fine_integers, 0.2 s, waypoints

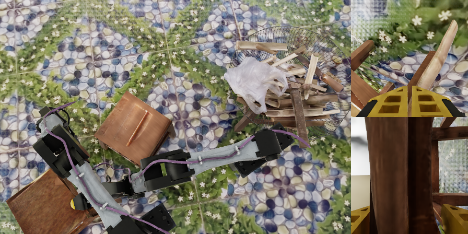R 215 387 279, 31 91 -27, 3 -30 -95, 58. L 431 358 187, -23 33 -92, -12 -94 -30, 0. Camera 25 86 1348, 24 -16 -96, -55 -83 0
21454,38668,27913,-18518,1844,-3174,5794,43076,35781,18738,-27930,1195,3547,0

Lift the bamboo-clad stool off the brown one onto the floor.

21057,39286,27717,-18934,1890,-3401,1753,40559,35591,17219,-27898,1299,4142,0
